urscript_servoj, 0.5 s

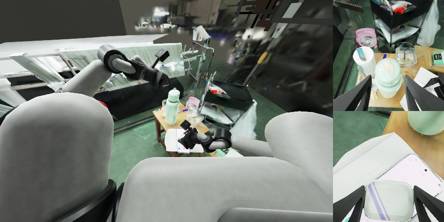R joints -8 71 -53 -144 37 32 13, 349 -52 38, 44 53 -72, 76 -65 -1, 63. L joints -29 54 -8 -142 71 62 -9, 487 45 329, 45 -70 -56, -84 -54 0, 44. Torso joints 300. Base. Camera 63 57 556, 70 -2 -71, -1 -100 2
servoj([-0.1350, 1.2314, -0.9271, -2.5118, 0.6465, 0.5637, 0.2192]) # right
rq_move(76) # right
servoj([-0.5119, 0.9508, -0.1412, -2.4802, 1.2448, 1.0765, -0.1575]) # left
rq_move(131) # left
set_torso([0.300])
set_base([0.000, 0.000, 0.0000])

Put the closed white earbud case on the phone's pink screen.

servoj([-0.1437, 1.2270, -0.9272, -2.5010, 0.6414, 0.5573, 0.2192]) # right
rq_move(12) # right
rq_move(128) # left
set_base([0.000, 0.000, 0.0002])
